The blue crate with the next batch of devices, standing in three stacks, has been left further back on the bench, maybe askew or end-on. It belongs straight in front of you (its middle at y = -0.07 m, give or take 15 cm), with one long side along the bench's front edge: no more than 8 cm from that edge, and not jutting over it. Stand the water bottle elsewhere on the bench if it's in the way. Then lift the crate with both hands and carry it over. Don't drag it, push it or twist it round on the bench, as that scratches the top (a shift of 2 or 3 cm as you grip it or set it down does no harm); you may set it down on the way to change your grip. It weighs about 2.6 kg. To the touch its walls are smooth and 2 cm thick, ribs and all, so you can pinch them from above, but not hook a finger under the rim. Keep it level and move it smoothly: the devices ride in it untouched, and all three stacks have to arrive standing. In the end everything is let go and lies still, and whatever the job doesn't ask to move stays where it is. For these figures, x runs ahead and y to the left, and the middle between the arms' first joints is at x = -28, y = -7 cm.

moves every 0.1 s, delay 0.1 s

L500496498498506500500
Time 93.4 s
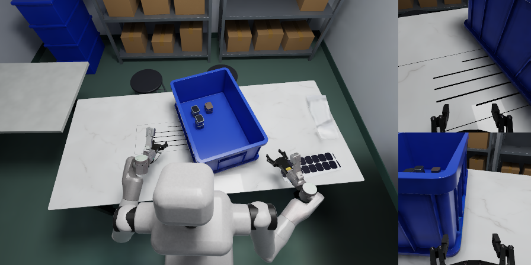C560 R599765369463526589592499539070e568756253 L437773393514560579599498484070e407761271

L501492495496511501500
L497482492494519504500
L500477489491527504500e424447525
L496469486491533508500e412416531
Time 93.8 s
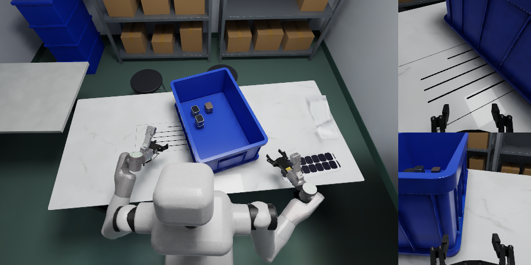C560 R599765369463526589592499539070e568756253 L440769388532566568592495462070e395752276

L497466483492537511500
L501466480494537511500
L502467479495535511500
L507468476497533509500
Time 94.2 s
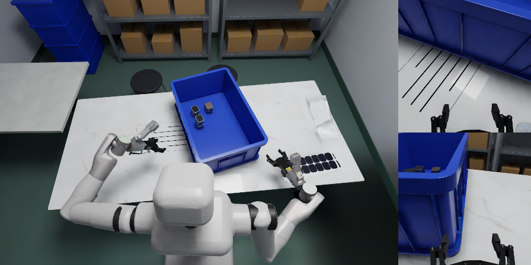C560 R599765369463526589592499539070e568756253 L443757379552577536560497420070e370721289

L511466477499532507500
L513470474500529505500
L515472472501527502500e500479514
L514477468502526501500e496467504
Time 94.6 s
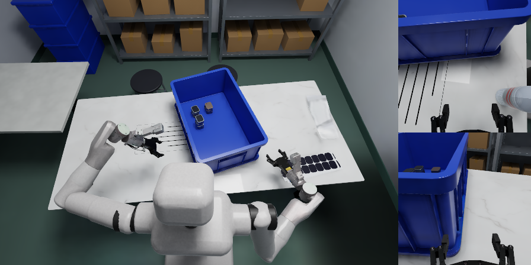C560 R599765369463526589592499539070e568756253 L448746367555583509518498402070e368709297

L510480466502524500500
L506483464501521499500
L504487463501519498500
L500491466501514497500
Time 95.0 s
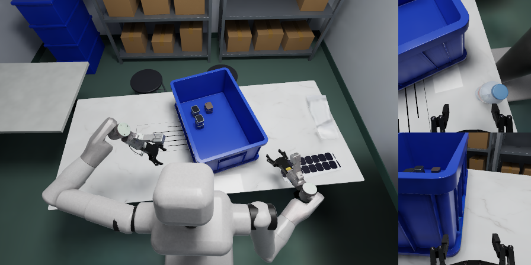C560 R599765369463526589592499539070e568756253 L452739351557581490484499401070e366696296

L497494469500511496500
L497497477500507496500
L497498485501505498500
L499499492
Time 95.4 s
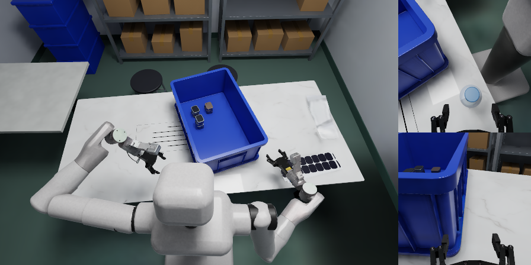C560 R599765369463526589592499539070e568756253 L451737340560578481470500405070e365689290

L499499498
hold
hold
hold
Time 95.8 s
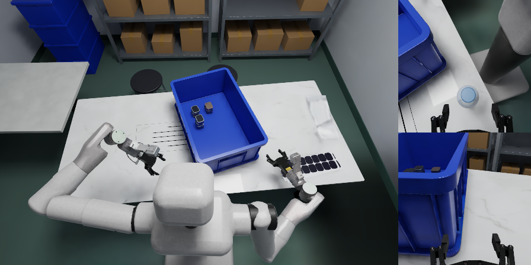C560 R599765369463526589592499539070e568756253 L451737339559578481469500405070e365688289

L504506499
L508512498
L512521495499500500490
L514525495499500500490
L512523494499501500489
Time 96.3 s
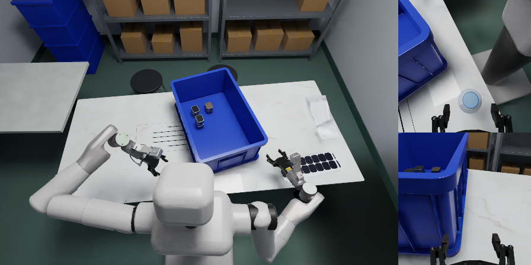C560 R599765369463526589592499539070e568756253 L454742339560578482470501405065e365688290

L510520495499501500494
L506512497499500500460
L502505497499500500460
L501501499500500500460
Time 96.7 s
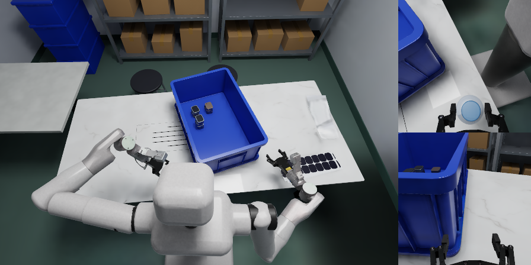C560 R599765369463526589592499539070e568756253 L457748337560577481469500405038e365688292

L500501499500500501471
L500501499500500501471
L500501500500500500472
hold
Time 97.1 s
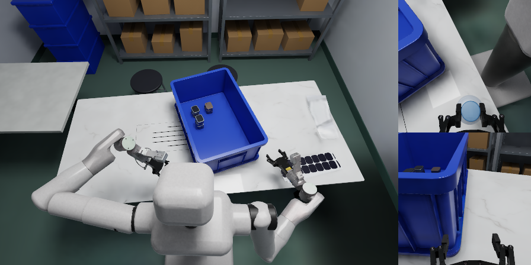C560 R599765369463526589592499539070e568756253 L457748337560578481469500405029e365688292

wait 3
L500492500
L500484500
L501478501
L501476502
L501484502
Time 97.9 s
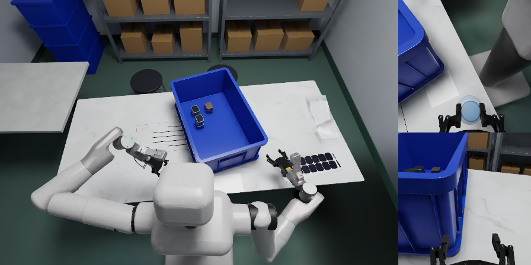C560 R599765369463526589592499539070e568756253 L457744337560578480469499405029e365687292

L501492502
L501496501
L501496501
L501496501
L501496501
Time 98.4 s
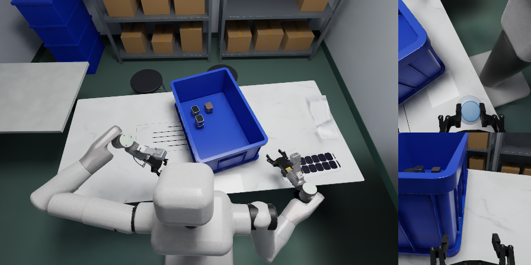C560 R599765369463526589592499539070e568756253 L457741337560578480469500405029e365687291

L500498501
hold
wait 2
L497499508500497500490
L494500516500494500490
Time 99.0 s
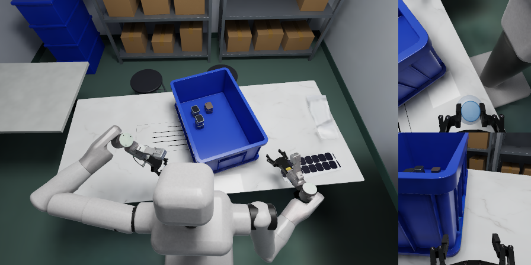C560 R599765369463526589592499539070e568756253 L457741338560578481470500405029e365687291

L488500530500488500490
L484501539500484500490
L479501549500480500490
L477502553499478500490
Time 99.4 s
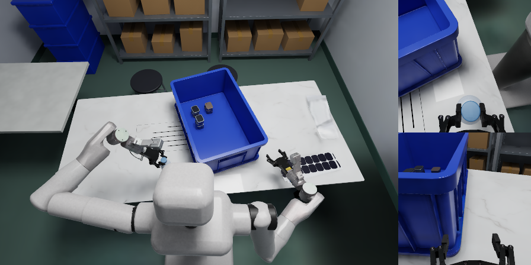C560 R599765369463526589592499539070e568756253 L453740351563577493488501401029e365687292

L476502556499477501490
L477502555500478501490
L477501556500478500490
L476502555499478500490
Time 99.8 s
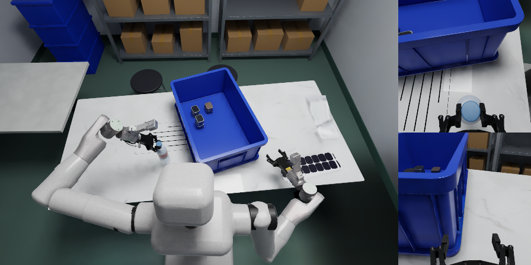C560 R599765369463526589592499539070e568756253 L444740374562577513520500402029e367686296

L475503556500479501490
L476502556500479501490
L476502555500478500490
L477502555500478500490
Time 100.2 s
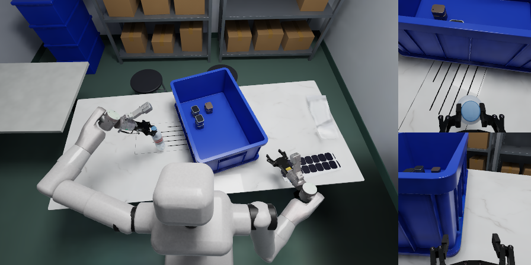C560 R599765369463526589592499539070e568756253 L435740397555577532550500413029e370684304

L476503555499478501490
L477502555499479501490
L478502556500479500490
L477502556500478500490
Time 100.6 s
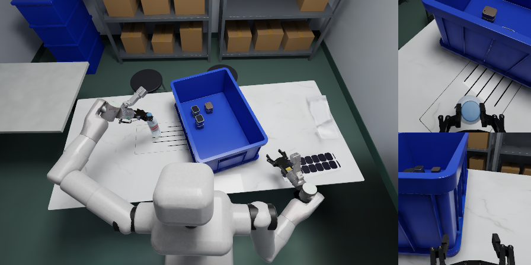C560 R599765369463526589592499539070e568756253 L426740420542578547575500434029e376684314

L477503555500478501490
L478503555500478501490e530511537
L481505551500481500490
L484507546500483499490
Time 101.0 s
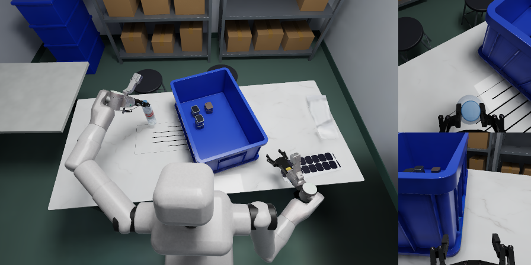C560 R599765369463526589592499539070e568756253 L416740443525578558592500460029e386687327

L489515529499489500490
L495521514499494501490
L498521504
L500517501
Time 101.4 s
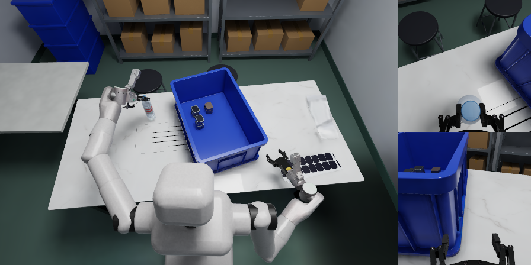C560 R599765369463526589592499539070e568756253 L413745453516578560596500474029e396690335

L501509501
L501505500
hold
hold
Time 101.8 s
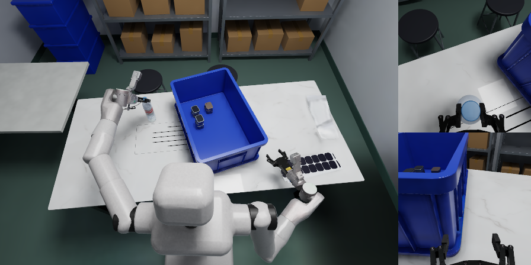C560 R599765369463526589592499539070e568756253 L413748453516578560597500474029e396692336

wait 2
L500501500500500500517
L500501500500500500517
L500501500500500500515
L499502499500500500505
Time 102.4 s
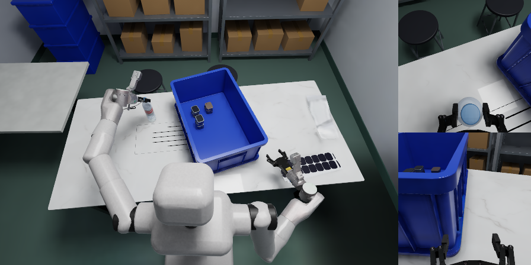C560 R599765369463526589592499539070e568756253 L413748454516578561597500474042e396692336

hold
hold
hold
hold
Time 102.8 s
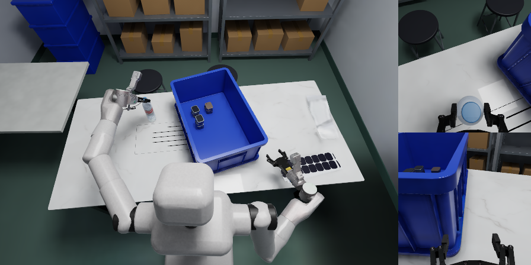C560 R599765369463526589592499539070e569756253 L413749454516578561597500474045e396692335

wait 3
R503498501501497496500 L500496500
R505496503502494492500 L500493499
R510493507504490486500e539484500 L500487498500500500510
R512490510506486481500e550478502 L499481498500500500510
R515490512507481473500 L499476498501500500516
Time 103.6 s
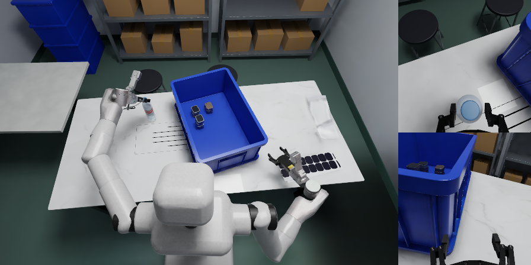C560 R601762371458527586586484548070e578753254 L413746453516578560597500474050e395691335

R514487516510478469500 L500473497501500500511
R512481523513476467500e553466527 L507475497501498500513
R509479526514475467500e552460529 L514477499501495500508
R504480527514476466500 L527487501502493500505
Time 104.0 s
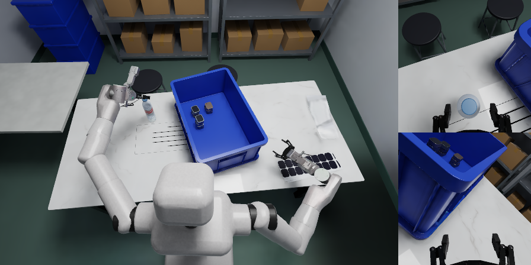C560 R605757377446537575551443565070e597742262 L413738452514578561597500477066e394688334

R501480529515477467500 L534493504503491500500
R495478531516476468500e528463534 L541501503502491499500
R492476532516477469500e525461533 L540502503502490500500
R490479529514478468500 L540502503502491500500e518503512
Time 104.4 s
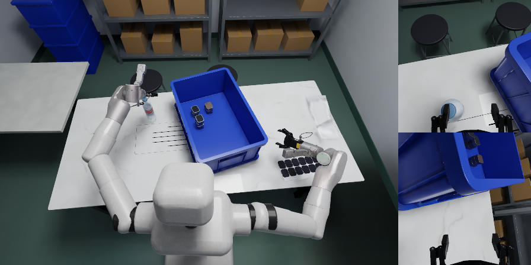C560 R604751388442550565495419559070e610730275 L425735453504575566600501493069e397691336

R486478530515478470500 L541502503501492500500e521502513
R481475531515478471500 L537500503501491501500
R479475531514478472500e496488540 L539500504502491500500
R474477529512478473500e510460528 L538503503502491500500
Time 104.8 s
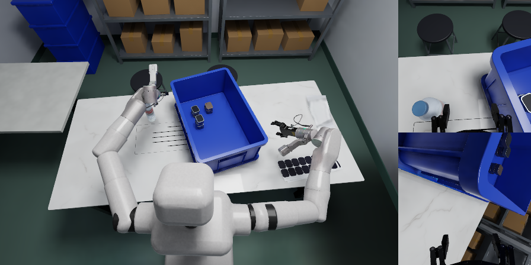C560 R599746399450565556443426535070e613721289 L440735453494574567600501507069e405693341

R475479526510479473500 L537503503502490500500
R482481520508480471500 L534503502502490500500
R479478519507480472500 L531503502502491500500
R477478517505480473500 L525503501501492500500
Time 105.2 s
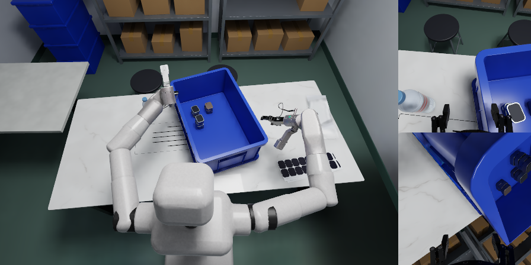C560 R590743408461578549413452507070e616705299 L453736454484571568598501522069e417694345

R476479515503480474500 L521503501501493500500
R476481511501481475500e486443527 L515502501501495500500
R476482507499482476500e481441526 L511502500501497500500
R481483504499485481500 L504501500
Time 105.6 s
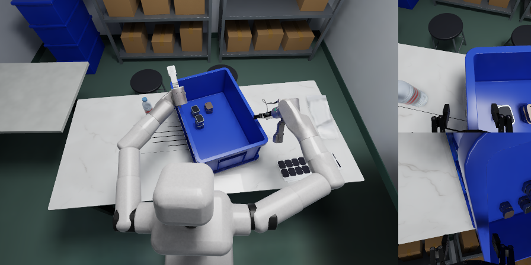C560 R581741411477589539403482483070e613687309 L461737454478570568595500530069e427695347

R485485503498489486500
R490493500498493491500
R494495500498495493500
R497497499499498497500e493487503
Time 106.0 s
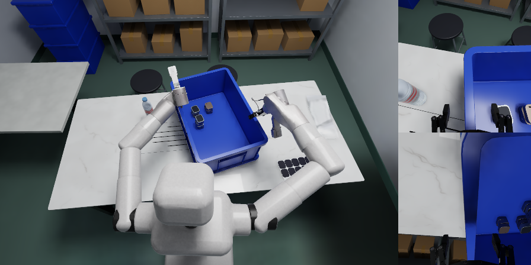C560 R576738412488594533405498470070e607673315 L461737454478570568595500531069e428695347

R500497501
R501498501
hold
hold
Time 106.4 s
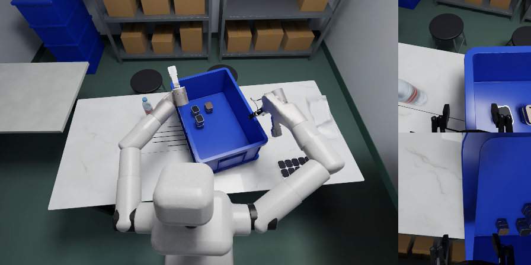C560 R575737412489594532405500469070e605670316 L461737454478570568595500531069e428695347

R499505502500500500495 L500504502
R498511503500499500495 L500509503
R499519504500500499490 L499516504500500500491
R499523504499500500493e493495507 L499519505500500500491
R498524504499500500489e491494508 L499521505499500500486
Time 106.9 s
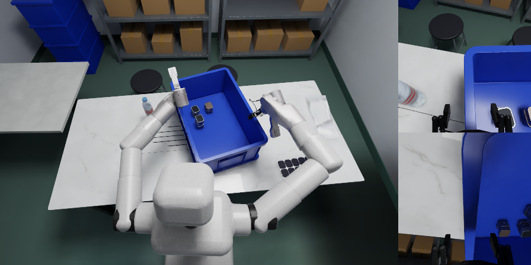C560 R574742413489594533405500468062e605671317 L461741455478570568595500531064e429697347

R500521506500500499492 L499520505499500500491
R499517506500500500491 L499517504500500500491
R500518503499500500495 L499514503500500500494
R500510501499500499460 L500508502500500500460
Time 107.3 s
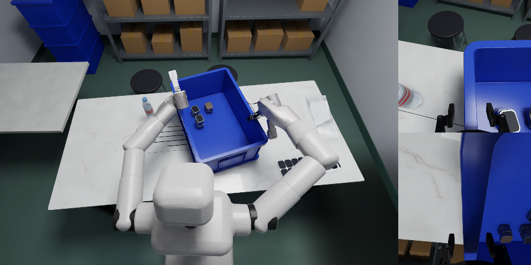C560 R574749415489594533405500468050e602670320 L460748457477570568595500532052e431699347

R500505499499500500460e497496502 L500503501500500500460
R500501500500500500462e498495500 L501500500500500500461
R500499500500500500481 L500500500500500500479
R499499500500500500481 L501500500500500500481
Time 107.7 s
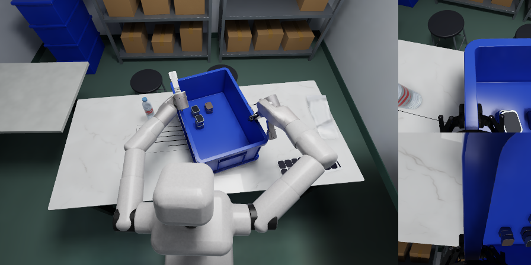C560 R574751416489594532405500468019e601670321 L460749457477570568595500532020e432700347

R499499500500500500481 L501500500500500500481
L501500500500500500481
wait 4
R500494500 L501494500
R500489500 L501489500
R500483501 L501483500
R499479504 L500478502
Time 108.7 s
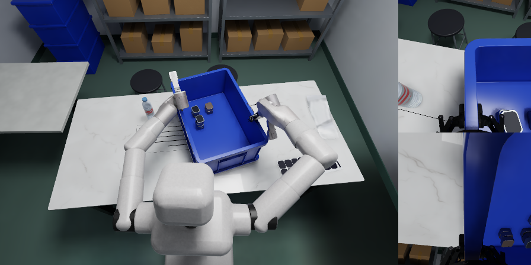C560 R574750414490595530405500468019e601669321 L460749457477571566595501532020e432700347

R498477506 L499474503
R498477507503500501490 L499471504
R498482507503500501490e497490498 L499477505
R499488506e497492499 L500483505
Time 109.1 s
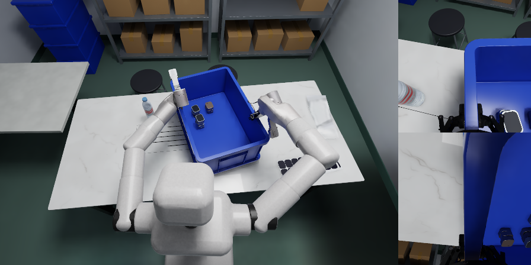C560 R574745414490595530405500468019e601667320 L460745456477572566595501532020e432698347

R499492506 L500487504
R498493505 L499487503
R498493505 L499487503
R498493505 L499487504
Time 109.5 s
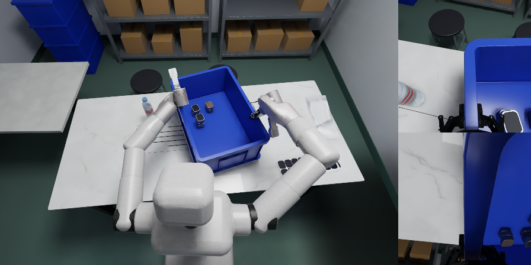C560 R574744414490595530405500468019e600665320 L460744456477572566595501532020e432697347

R499495504 L500490503
R499497503 L500494502
R500498502 L501497501
L501498501
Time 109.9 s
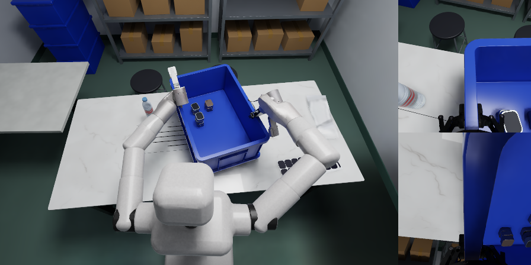C560 R574743415489594532405500468019e600665320 L460741457477571567595501532020e432696347

hold
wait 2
R496500496500502500490 L499500501500502500490
R493500493 L497500503500503500490
R488500487500503500490 L495500504499504500490
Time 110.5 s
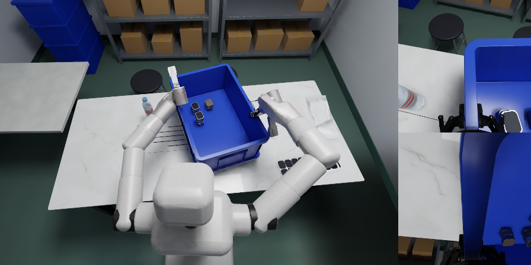C560 R573743415490594532405500470019e600665319 L460741458478570568595500531020e431696347

R486500484500505500490 L494500505499505500490
R481500479500506500490 L493500507500507500490
R479500475500508500490 L494501509500509500490
R477500470500509500490 L496502509499511500490
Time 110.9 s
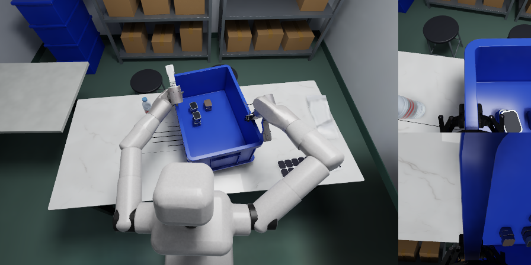C560 R567743408493594533402500479019e602663317 L457741461484570569597500523020e428695347

R476499468500510500490 L497501508499511500490
R475499466500510500490e508501491 L499501507499511500490
R475499466501510499490e508506494 L500501506500511500490
R474501465500510500490 L502501504499511500490
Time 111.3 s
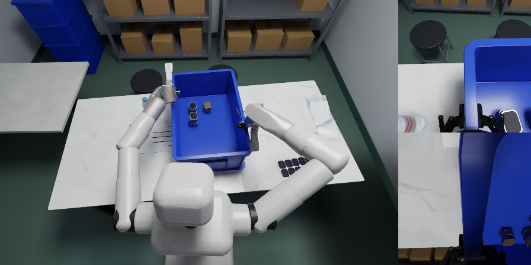C560 R556743396498594534400500494019e603660313 L456740465495570571600500507019e426694347

R473501463500510500490 L504502502499511500490
R475499464500510499490 L507501501499511499490
R476498465501509499490e495494502 L509500501499511499490
R479499468501508499490e494494502 L510501499499510500490
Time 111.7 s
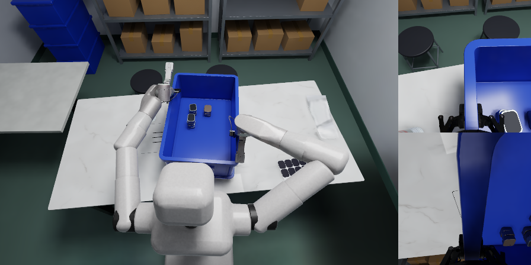C560 R546743381503594533401500511019e603659312 L458741466507570571600500490019e424693347

R482500470500508499490 L512501497500509500490
R486503477500506499490 L510504497500507499490
R490505483501504499490 L509505498499506499490
R496510490e492491503 L507510498499503499490
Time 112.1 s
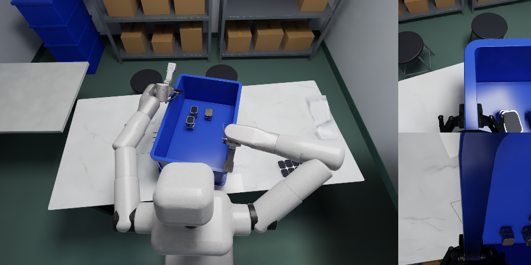C560 R538743371507594533403500522019e600657314 L461741465515570570598501479020e423692346

R499515496e493494503 L503515498
R502514499 L503517498
R502513499 L503516498
R502512499 L503514498
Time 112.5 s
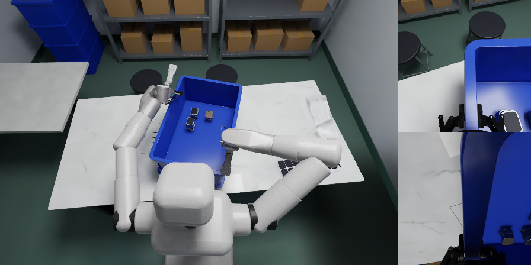C560 R537747369508594533403500524019e598655315 L462745465515570569597501477020e424693347

R502512499 L503513498
R502508499 L503510498
R502505499 L503507498
R502503499 L503505498
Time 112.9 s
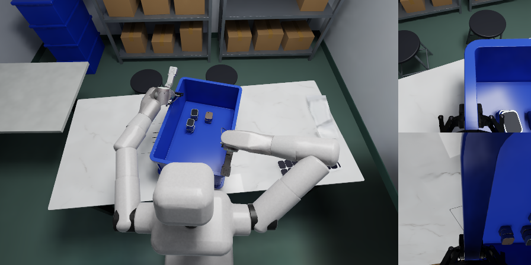C560 R537750369508594533403500524019e598656317 L462748465515571569597501477020e424695347

R502503499 L503504498
R501502499 L503503499
L502501499
L502501499
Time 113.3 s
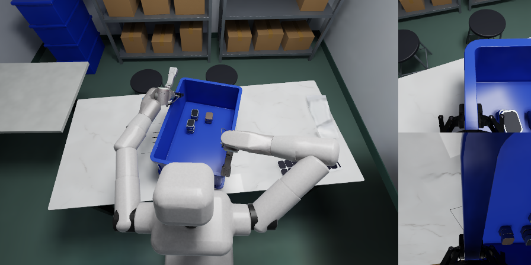C560 R537750369508594533403500523019e597656317 L462748465516571569597501477020e424695347

L502501499
L502501500
L502501500
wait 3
R500500500499500500520 L501500499500501500520
R500500500499500500520 L501500499500501500520
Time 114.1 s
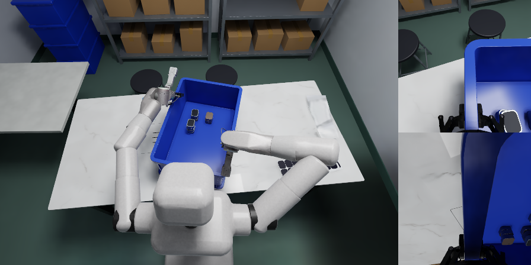C560 R537751369508594533403500523020e597656317 L462748465516571569597500477020e424695347

R500500500500500501516 L500501499500500500517
R501503497 L494506499499499501505
R502502497 L494507499
R502502498 L494506499
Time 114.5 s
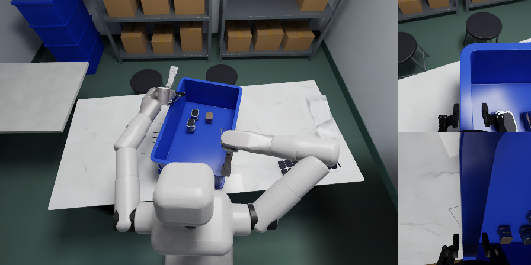C560 R537750370507594534403500523037e598656317 L464747465518570570597499476038e423694346

R501501499 L496504499
R502495507497500500510 L496497493500500501508
R504489514495500501510 L496492488501500500508
R507482534492501502520 L496484476502500499520
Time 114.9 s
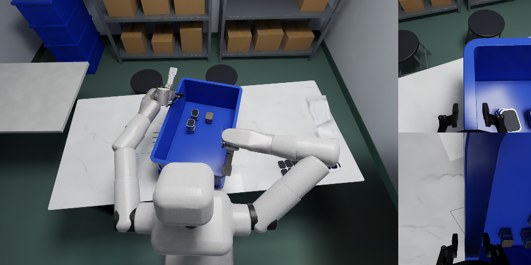C560 R538750370507595530403500522043e597656317 L462748463516570569597501477042e420695345

R509479546488501502515 L495478467503500499516
R511485558488502503513 L494481458503501499515
R511494560487501503506 L493486454503501499508
R512500558487501502507 L492492454503501499508
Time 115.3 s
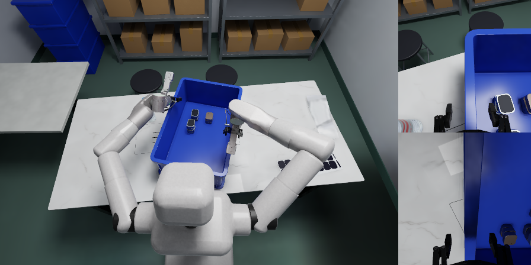C560 R542743388502599513403499522062e591657323 L459742450516568571597501478062e402694339

R511500557487501502500 L493495455502501499505e463512472
R507501544490501501500 L495498465501501499505e474512478
R505503533494502500500 L498498476
R501504516497501500500e475509512 L499499488
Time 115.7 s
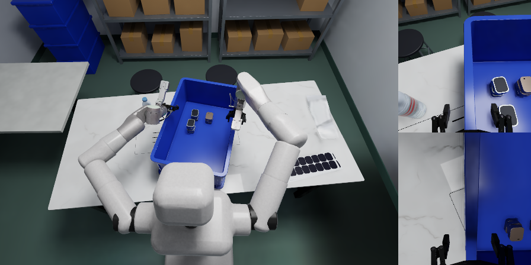C560 R547742406499600496403500523068e577663336 L455740434517566573597501477068e389697331

R501504507e489501504 L500499496
hold
hold
hold
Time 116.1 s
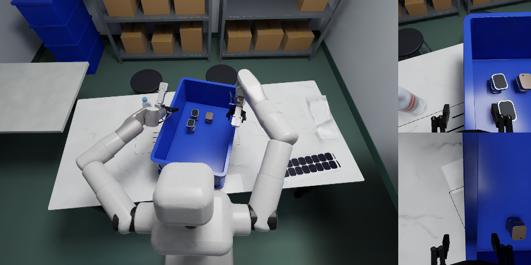C560 R547743409499600495403500524068e571666339 L455740432517566573597500476069e387697329

hold
R500504502500500500496 L500504499501500499495
R500509503 L499509497501500500495
R501517504500500500487 L498517494500500500487
R501521505500500500489 L499520493499501500489
R501519504499500500487 L499519494499501500487
